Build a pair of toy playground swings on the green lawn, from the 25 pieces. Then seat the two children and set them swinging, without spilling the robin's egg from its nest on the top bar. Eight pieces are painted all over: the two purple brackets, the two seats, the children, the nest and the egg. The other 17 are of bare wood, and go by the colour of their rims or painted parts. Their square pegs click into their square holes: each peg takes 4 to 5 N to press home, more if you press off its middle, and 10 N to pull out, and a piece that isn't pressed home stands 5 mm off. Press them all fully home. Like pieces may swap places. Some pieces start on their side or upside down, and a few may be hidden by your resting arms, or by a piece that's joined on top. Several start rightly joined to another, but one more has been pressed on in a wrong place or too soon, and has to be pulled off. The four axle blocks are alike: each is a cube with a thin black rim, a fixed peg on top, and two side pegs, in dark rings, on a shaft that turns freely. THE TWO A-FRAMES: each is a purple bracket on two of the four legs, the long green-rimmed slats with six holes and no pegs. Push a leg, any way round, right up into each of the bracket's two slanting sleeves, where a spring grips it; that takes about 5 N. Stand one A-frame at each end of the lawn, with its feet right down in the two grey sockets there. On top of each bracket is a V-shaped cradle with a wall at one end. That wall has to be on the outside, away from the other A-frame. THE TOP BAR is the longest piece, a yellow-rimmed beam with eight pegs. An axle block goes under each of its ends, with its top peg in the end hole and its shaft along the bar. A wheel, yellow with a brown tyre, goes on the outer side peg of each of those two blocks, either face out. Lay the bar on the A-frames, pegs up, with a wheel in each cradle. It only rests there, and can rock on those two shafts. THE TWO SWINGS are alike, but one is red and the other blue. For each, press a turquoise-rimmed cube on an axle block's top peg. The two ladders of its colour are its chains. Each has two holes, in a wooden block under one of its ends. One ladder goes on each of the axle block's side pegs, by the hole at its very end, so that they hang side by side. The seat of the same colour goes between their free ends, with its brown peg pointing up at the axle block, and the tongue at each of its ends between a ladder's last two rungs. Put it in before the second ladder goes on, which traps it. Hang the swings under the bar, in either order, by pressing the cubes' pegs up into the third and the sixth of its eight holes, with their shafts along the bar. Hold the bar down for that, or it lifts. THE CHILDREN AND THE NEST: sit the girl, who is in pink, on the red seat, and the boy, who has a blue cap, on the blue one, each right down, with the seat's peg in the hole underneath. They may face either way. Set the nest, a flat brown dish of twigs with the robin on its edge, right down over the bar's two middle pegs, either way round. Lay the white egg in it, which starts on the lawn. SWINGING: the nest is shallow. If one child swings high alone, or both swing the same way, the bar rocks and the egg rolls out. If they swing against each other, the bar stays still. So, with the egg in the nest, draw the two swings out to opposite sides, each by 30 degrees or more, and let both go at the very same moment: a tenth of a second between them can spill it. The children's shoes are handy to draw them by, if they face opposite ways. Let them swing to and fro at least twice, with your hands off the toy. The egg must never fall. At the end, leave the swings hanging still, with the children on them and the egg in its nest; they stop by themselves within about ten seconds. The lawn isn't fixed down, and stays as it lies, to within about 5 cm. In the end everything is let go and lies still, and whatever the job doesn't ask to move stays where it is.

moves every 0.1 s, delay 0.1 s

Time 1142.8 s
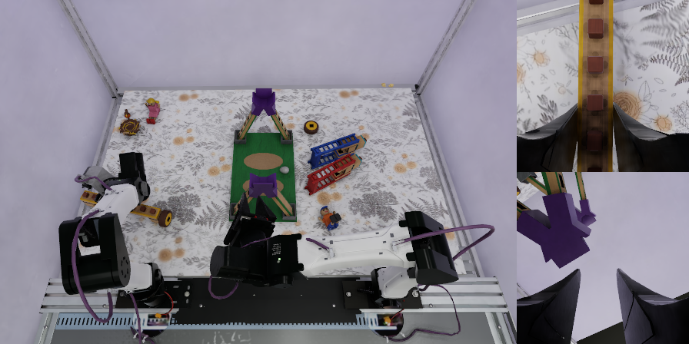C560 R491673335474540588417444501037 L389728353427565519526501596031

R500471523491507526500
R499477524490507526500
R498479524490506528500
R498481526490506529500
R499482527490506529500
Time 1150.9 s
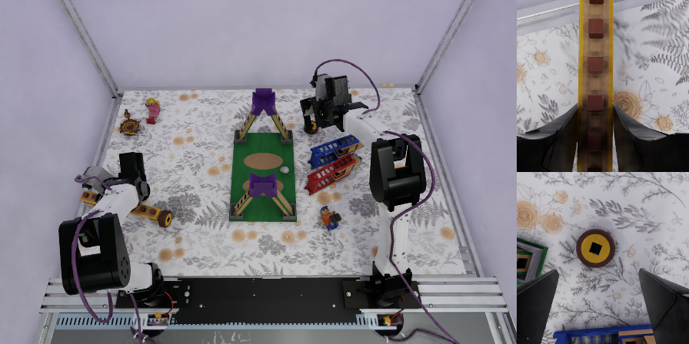C560 R546721427479571568595499531083 L389728353427565519526501596031

R500502500
hold
hold
hold
R496506503
R492512505500500501500
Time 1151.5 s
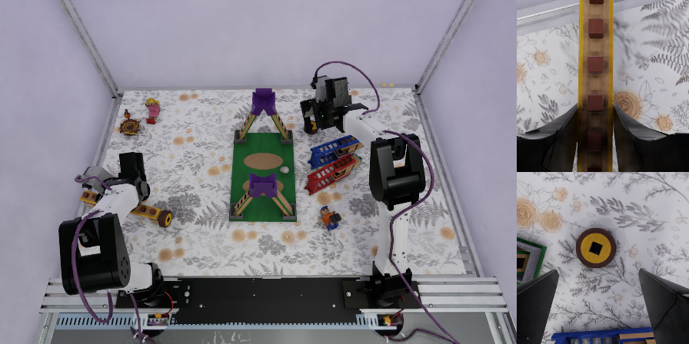C560 R546722427478571567595499532083 L389728353427565519526501596031

R491519508
R490522509
R491517510
R492507510
R493499512503501501500
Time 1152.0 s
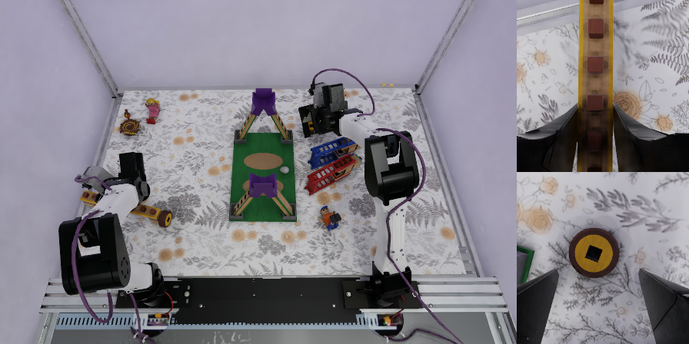C560 R545733428479573565595500531083 L389728353427565519526501596031

R492495513504501501500
R492495513504501501500
R492497513503501501500
R493495511503500500500
R492495511503500500500
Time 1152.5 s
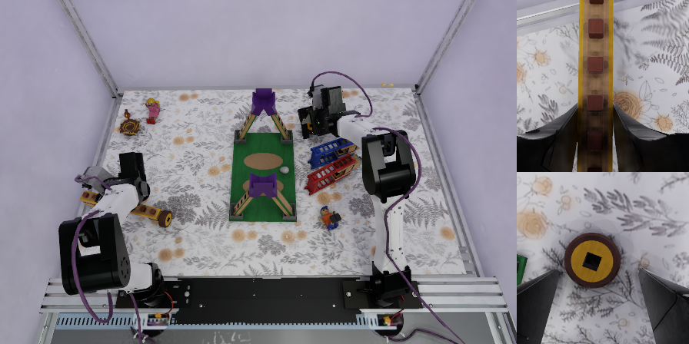C560 R545735430479573565595501530083 L389728353427565519526501596031

R493497509
R493497508
R493497507
R493497505
R494497504
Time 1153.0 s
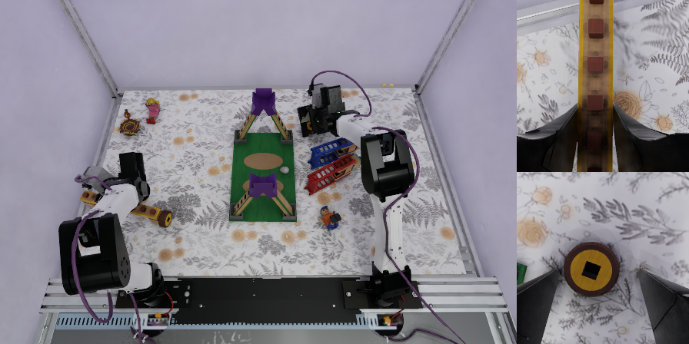C560 R545735432478572566595501530083 L389728353427565519526501596031

R494497504
R494497504
R494497504
R494497504
R494497504
R494497503
R495497500
R497497499
